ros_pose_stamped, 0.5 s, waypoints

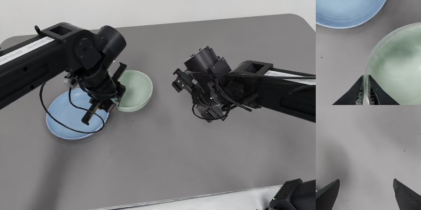R 314 -140 124, 57 12 -82, -59 -63 -51, 69. L 308 64 135, 17 -13 -98, 77 -60 22, 4. Camera -43 1 612, 58 -8 -81, -14 -99 0
right_pose: {position: {x: 0.3141, y: -0.1398, z: 0.1245}, orientation: {x: -0.868, y: 0.392, z: -0.244, w: 0.181}}
right_gripper: {position: 0.0688}
left_pose: {position: {x: 0.3081, y: 0.0640, z: 0.1350}, orientation: {x: 0.893, y: 0.436, z: 0.047, w: 0.098}}
left_gripper: {position: 0.0038}

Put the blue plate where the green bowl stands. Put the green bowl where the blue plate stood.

right_pose: {position: {x: 0.3046, y: -0.2067, z: 0.1370}, orientation: {x: -0.848, y: 0.410, z: -0.295, w: 0.162}}
right_gripper: {position: 0.0740}
left_pose: {position: {x: 0.3029, y: -0.0027, z: 0.1160}, orientation: {x: 0.915, y: 0.390, z: 0.044, w: 0.097}}
left_gripper: {position: 0.0000}
